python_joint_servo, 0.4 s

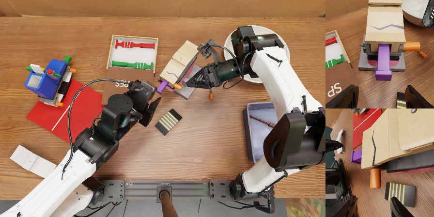R joints 5 107 89 -73 -57 -32, 334 -77 212, -8 83 -55, 56 -42 -71, 34. L joints -33 60 34 -4 2 0, 287 51 207, 71 -51 -49, -57 -82 3, 43. Camera 55 23 816, 30 -1 -95, 0 -100 1
right.servo_j([0.089, 1.872, 1.555, -1.281, -0.993, -0.563])
right.gripper.move(0.034)
left.servo_j([-0.580, 1.048, 0.600, -0.062, 0.027, -0.007])
left.gripper.move(0.043)

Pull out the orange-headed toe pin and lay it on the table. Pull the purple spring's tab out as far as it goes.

right.servo_j([0.102, 1.866, 1.523, -1.240, -1.019, -0.539])
left.servo_j([-0.592, 1.090, 0.606, -0.031, 0.005, 0.020])
left.gripper.move(0.042)
